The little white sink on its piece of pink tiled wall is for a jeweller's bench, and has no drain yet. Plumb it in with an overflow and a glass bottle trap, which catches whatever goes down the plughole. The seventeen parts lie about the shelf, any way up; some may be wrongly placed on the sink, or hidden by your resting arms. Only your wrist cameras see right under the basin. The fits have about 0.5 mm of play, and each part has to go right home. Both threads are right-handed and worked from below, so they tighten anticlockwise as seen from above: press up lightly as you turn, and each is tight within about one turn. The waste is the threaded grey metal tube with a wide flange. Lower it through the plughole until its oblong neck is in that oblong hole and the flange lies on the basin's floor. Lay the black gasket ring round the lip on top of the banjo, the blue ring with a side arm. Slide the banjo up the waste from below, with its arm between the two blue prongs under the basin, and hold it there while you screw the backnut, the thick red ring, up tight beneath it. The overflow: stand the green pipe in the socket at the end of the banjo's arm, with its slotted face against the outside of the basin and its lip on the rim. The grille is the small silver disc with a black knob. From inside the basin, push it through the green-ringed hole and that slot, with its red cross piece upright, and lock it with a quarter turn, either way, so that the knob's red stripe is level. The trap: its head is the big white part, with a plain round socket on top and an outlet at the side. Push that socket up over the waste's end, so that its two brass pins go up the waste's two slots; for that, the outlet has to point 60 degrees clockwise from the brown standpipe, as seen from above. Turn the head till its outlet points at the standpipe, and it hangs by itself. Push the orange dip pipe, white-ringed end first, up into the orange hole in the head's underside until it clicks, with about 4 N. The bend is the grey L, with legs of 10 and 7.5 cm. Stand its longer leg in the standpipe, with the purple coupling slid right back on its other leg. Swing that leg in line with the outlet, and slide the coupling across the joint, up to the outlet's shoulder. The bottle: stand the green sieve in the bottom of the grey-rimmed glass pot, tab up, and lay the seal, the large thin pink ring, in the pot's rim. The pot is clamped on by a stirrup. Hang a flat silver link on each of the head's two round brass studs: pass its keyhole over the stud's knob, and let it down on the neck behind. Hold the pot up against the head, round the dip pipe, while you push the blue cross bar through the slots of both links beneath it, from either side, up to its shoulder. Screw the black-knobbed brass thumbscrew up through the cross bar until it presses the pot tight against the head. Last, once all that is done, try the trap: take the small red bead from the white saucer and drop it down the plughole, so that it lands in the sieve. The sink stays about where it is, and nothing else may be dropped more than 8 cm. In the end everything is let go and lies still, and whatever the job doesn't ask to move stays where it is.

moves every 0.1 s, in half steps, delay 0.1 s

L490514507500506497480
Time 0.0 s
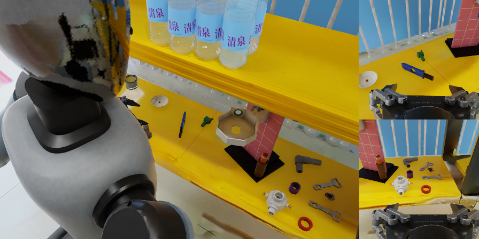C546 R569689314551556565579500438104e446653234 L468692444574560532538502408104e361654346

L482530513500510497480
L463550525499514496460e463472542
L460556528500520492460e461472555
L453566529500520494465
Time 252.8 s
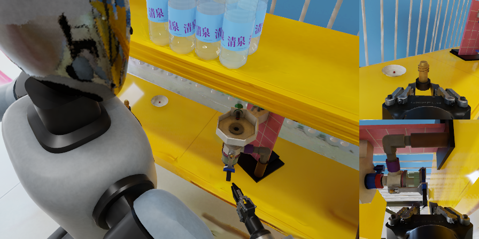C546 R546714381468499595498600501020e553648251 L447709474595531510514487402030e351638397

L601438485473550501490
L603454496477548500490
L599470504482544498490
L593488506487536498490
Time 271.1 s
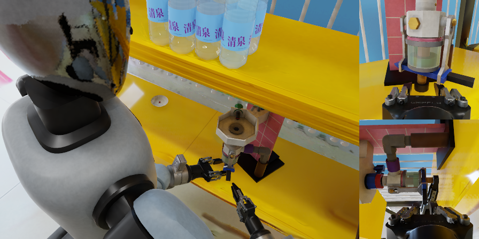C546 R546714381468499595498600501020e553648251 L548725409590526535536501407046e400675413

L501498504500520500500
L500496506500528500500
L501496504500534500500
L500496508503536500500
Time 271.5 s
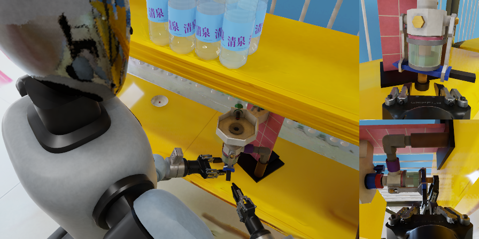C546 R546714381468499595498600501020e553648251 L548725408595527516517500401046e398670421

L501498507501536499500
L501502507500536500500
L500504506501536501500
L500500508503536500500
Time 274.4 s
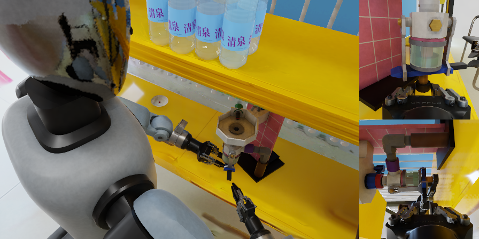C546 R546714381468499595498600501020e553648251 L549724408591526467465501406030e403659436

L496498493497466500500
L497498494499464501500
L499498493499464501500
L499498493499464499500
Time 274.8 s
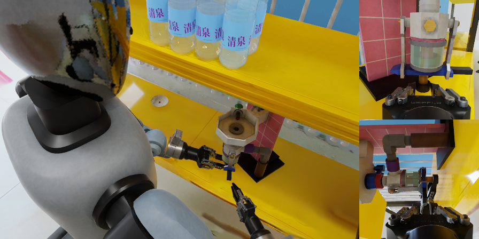C546 R546714381468499595498600501020e553648251 L549724408596526492491500400030e398662430

L499500496500464500500
L497500494499464501500
L499500496497464500500
L497500497497464500500e505546434
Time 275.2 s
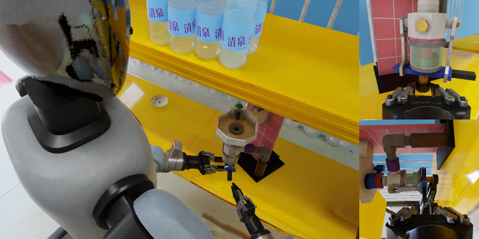C546 R546714381468499595498600501020e553648251 L549724409595526518518500402030e398670420

L497502500500470500500
L497502500500474500500
L497502503501482501500
L499502501499490501500
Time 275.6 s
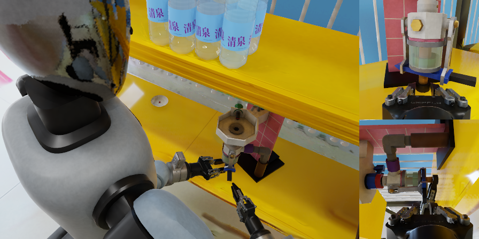C546 R546714381468499595498600501020e553648251 L549724408590526535536500407030e399676411

L499502504
L497500503
L497500503
L497502503
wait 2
L499500501501500501518
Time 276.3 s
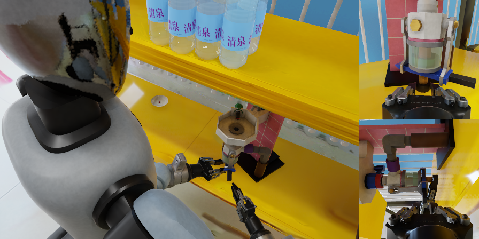C546 R546714381468499595498600501020e553648251 L549724409590526536537500407030e400677409

L499500501501500501518
L500498500501500499513
hold
hold
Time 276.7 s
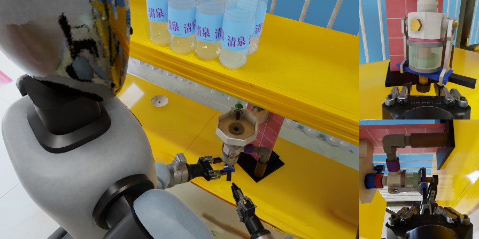C546 R546714381468499595498600501020e553648251 L549724409590526536538500407046e399677410

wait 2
L500500500500502500500
L500500503500506500500
L499500504500516500500
L501498504500522500500
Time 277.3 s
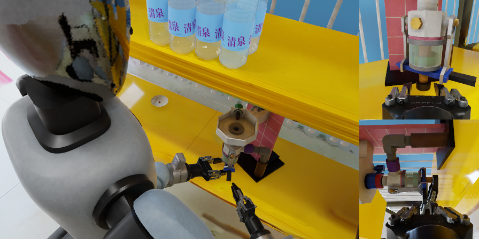C546 R546714381468499595498600501020e553648251 L548725409591526531532500405046e398675413

L501496507501528499500
L503492503501534499500
L500498508501534501500
L503498509500534500500
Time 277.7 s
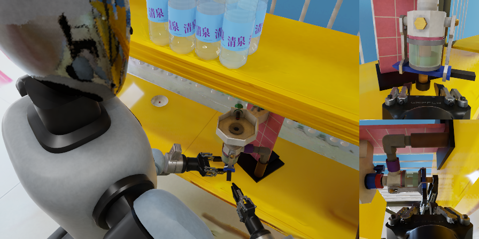C546 R546714381468499595498600501020e553648251 L548724408596527509509500400046e396668422

L503498506501536499500
L501500510503536500500
L501500510503536500500
L504498510501536499500
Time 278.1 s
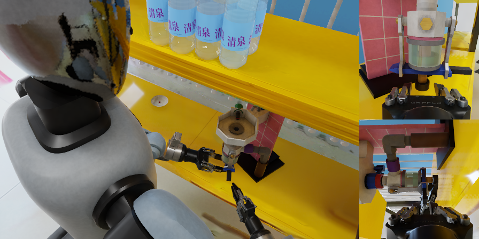C546 R546714381468499595498600501020e553648251 L549724407595526482481500402046e398662431

L504500510500534500500
L504502513501534501500
L503500511503534500500
L504498510501534499500
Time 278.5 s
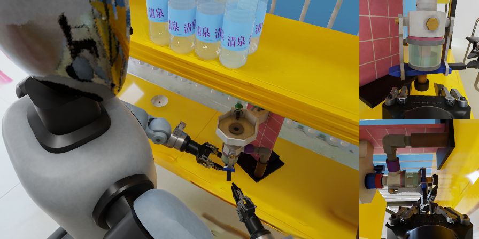C546 R546714381468499595498600501020e553648251 L548724407587526457456500410046e405659436

L503500506500530500500
L506500509500524500500
L503500506500516500500
L503500503500508500500
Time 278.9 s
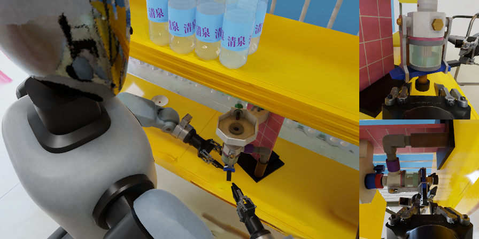C546 R546714381468499595498600501020e553648251 L549724407577526442440499420046e412659438

L500500500500504500477
L501498499500502500477
L501496499500500500484
L501496499500500500494
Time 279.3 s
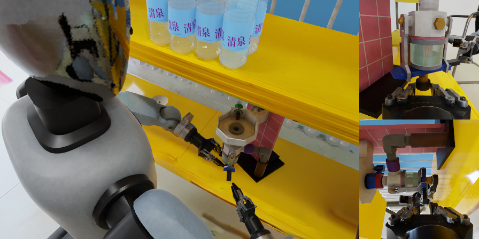C546 R546714381468499595498600501020e553648251 L548724407576526441439499421030e414659439

L501496499501502499494
L500498500501502499494
L501496501499500499504
hold
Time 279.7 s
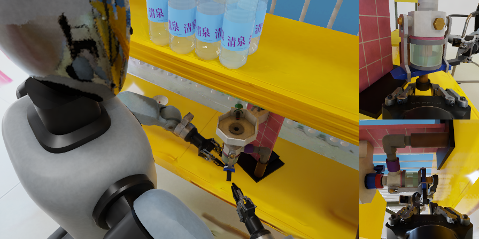C546 R546714381468499595498600501020e553648251 L548724407576526441439499421030e414659439

L501498499500496500500
L500498497500492500500
L497498494500484500500
L499496496499476499500
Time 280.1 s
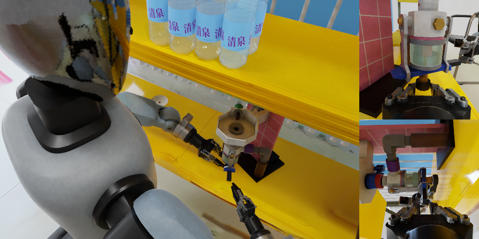C546 R546714381468499595498600501020e553648251 L549724408580526446444500417030e411659438

L496496493499470499500
L499498493500464500500
L497496491499462501500
L497496491497462500500
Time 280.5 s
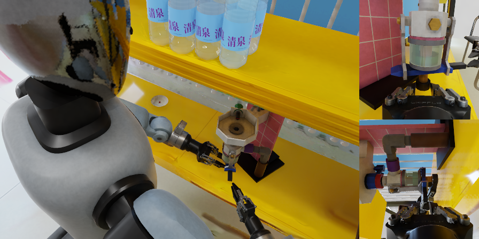C546 R546714381468499595498600501020e553648251 L549724408591526468467500406030e402660434

L497498494499464499500e464524460
L500498497499462499500e471530456
L500498500497466500490
L499498499499472501490
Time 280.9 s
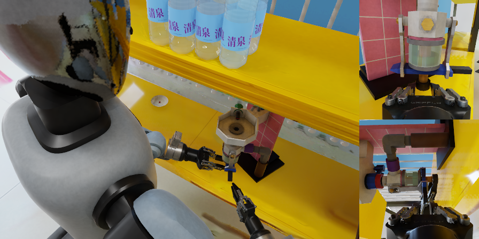C546 R546714381468499595498600501020e553648251 L549724408596526493492500400031e397664428

L500500503500480500490
L499500504500486500490
L499500504500492500490
L499498504
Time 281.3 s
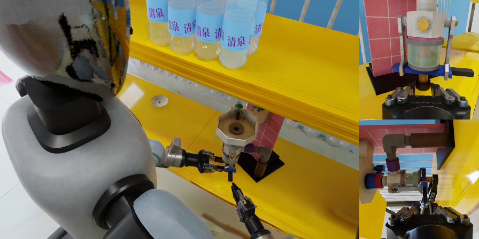C546 R546714381468499595498600501020e553648251 L549724408597526502502500400031e396666424

L500500506
L500500506
L500500506
L500500506
L500500506
L500500506
L499500504
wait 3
L501498501500508500490
L501500501500516500490
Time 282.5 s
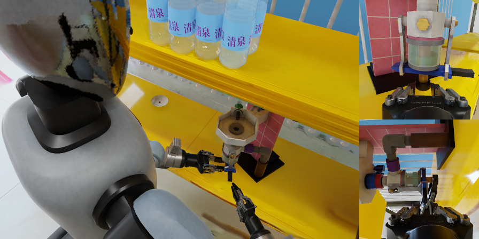C546 R546714381468499595498600501020e553648251 L549724408597526501501499400031e396666424

L501500504503512500514
L501500501501504501512
L499500493500502500508
L497502489
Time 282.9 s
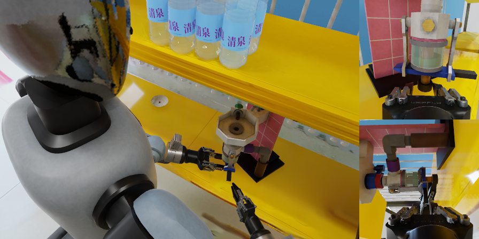C546 R546714381468499595498600501020e553648251 L549724410597526497497500400041e396665426

L497504489
L497506489
L499504490
L475498494
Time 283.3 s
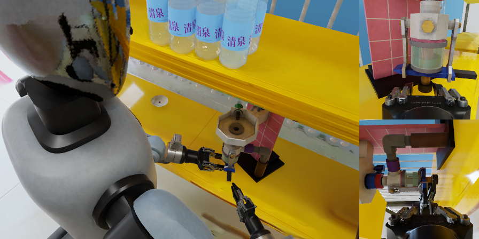C546 R546714381468499595498600501020e553648251 L549724409597526497497500400041e395663427

L452492497
L441488508
L442482515
L446486548501500504500
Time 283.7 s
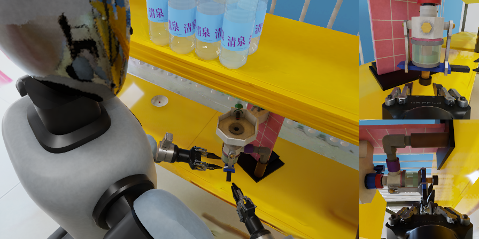C546 R546714381468499595498600501020e553648251 L538722411597526497496500400041e388657429

L449490570503500509500
L448490599504500510493
L447494609503500509493
L441498620504498510492
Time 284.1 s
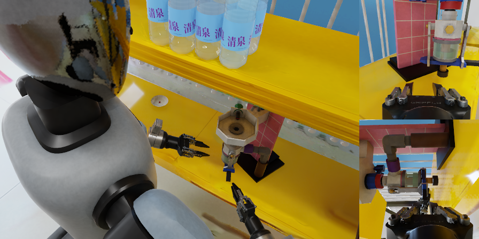C546 R546714381468499595498600501020e553648251 L527721428595532496496501400036e382644435

L437500621504498513495
L434498618503500514493
L433498617503498514495
L428500618504498516495
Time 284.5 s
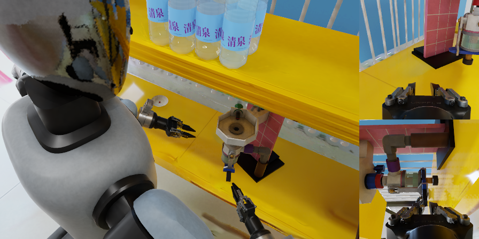C546 R546714381468499595498600501020e553648251 L513721451591542497496501400028e378630440

L427500614504500516500
L424500617503498517500
L421500617501498518500
L421498614501498518500
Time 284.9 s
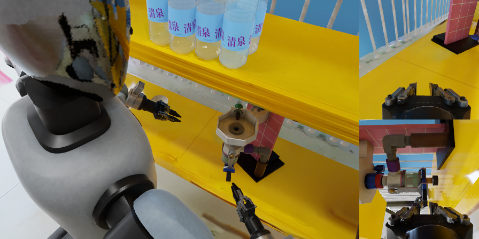C546 R546714381468499595498600501020e553648251 L498721472585553497495501400026e376620442

L420496615501498518500
L420494610501498518500
L420492610501498518500
L427492594503498517500
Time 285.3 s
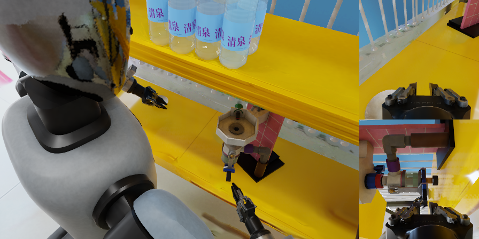C546 R546714381468499595498600501020e553648251 L481721493577564496495499400026e376616443

L437492584503498514500
L453494558500500511500e503516500
L467494546500498508500
L483498523
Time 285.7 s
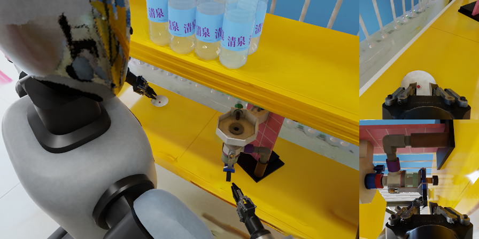C546 R546714381468499595498600501020e553648251 L470720505571571496495500400026e377617444

L494500508
hold
L503498500
L503498500
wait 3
L516524499
L531550497500502497500
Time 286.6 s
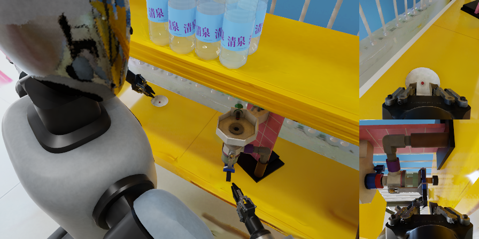C546 R546714381468499595498600501020e553648251 L470722507570571497495500400026e378620444

L533550496499500496495
L518538502500500500495
L508522506501500501490
L507516501500500500493
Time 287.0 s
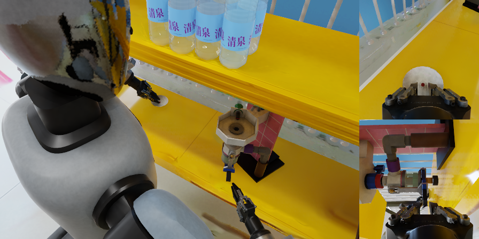C546 R546714381468499595498600501020e553648251 L476730506571570496495500400020e381628444

L501510499500500500488
L499504499500500500491
L499502499500500500495
hold
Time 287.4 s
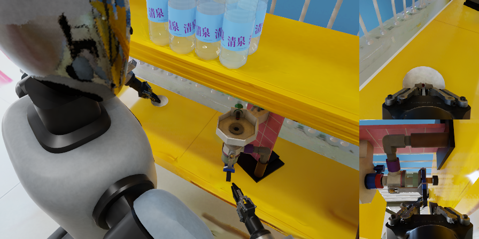C546 R546714381468499595498600501020e553648251 L476730506571570496495500400007e382629444

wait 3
L499484499
L499468499
L499446501
L503434500
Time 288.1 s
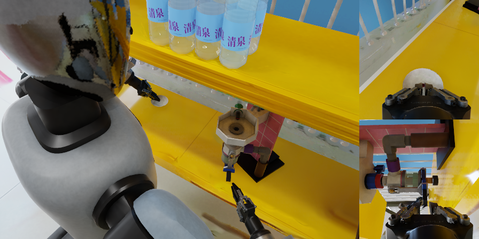C546 R546714381468499595498600501020e553648251 L476725506571570496495499400007e380626444

L503456500
L503486497
L501502496
hold
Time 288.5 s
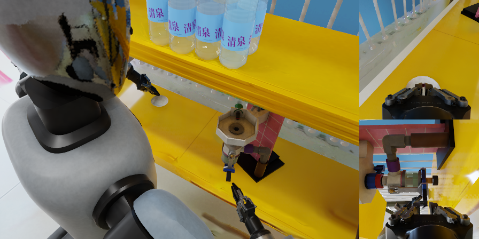C546 R546714381468499595498600501020e553648251 L476720506571570496495500400007e378621444

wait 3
L521484499501500493500
L540470497503500486500
L564450488503502477500
L577440481503502472500
